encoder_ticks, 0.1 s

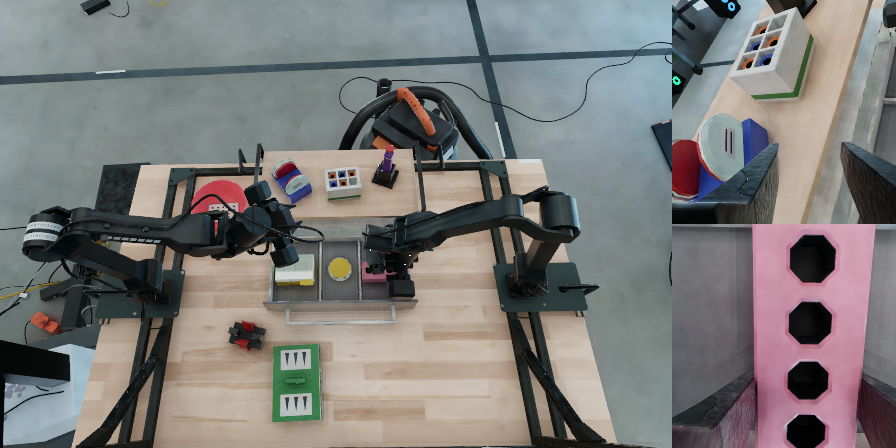R joints -8 103 61 -42 -1 -8, 45 -136 38, -1 14 -99, 100 0 -1, 48. L joints 5 75 50 -12 -32 11, 121 99 216, 58 -62 -53, -81 -35 -47, 33. Camera -291 -10 1029, 43 2 -90, -2 -100 -3
1957,3214,2741,1576,2039,1956,48,2101,2902,2618,1908,1684,2174,33

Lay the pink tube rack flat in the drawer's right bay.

1958,3221,2735,1585,2041,1959,5,2188,2852,2578,1938,1787,2131,32
